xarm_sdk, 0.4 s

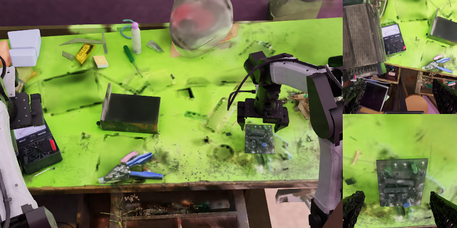R 348 -256 45, -1 0 -100, -27 -96 1, 94. L 279 356 314, 47 -1 -88, 1 -100 2, 94. Camera -331 129 1040, 61 -11 -78, -18 -98 0
right.set_servo_cartesian([348.0, -256.0, 44.8, 179.7, 0.4, -15.9])
right.set_gripper_position(846)
left.set_servo_cartesian([278.9, 356.3, 314.2, 178.6, -27.9, 1.5])
left.set_gripper_position(850)

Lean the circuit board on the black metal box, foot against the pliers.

right.set_servo_cartesian([349.5, -261.0, 33.6, 179.1, 0.5, -15.7])
right.set_gripper_position(849)
left.set_servo_cartesian([278.8, 356.3, 314.2, 178.6, -27.9, 1.5])
